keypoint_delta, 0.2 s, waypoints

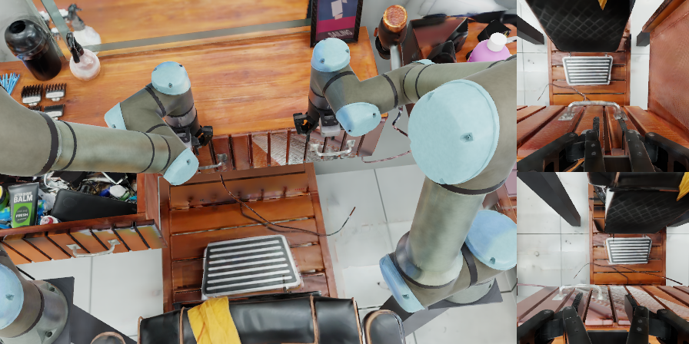R 133 1101 651, 1 100 -1, -99 0 -11, 57. L -202 1154 644, 0 100 0, -99 0 -11, 26. Camera 1334, -2 89 45, 100 2 0

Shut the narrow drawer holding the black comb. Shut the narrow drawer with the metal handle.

R501450489512500504487500501 L503473475460501496538501504
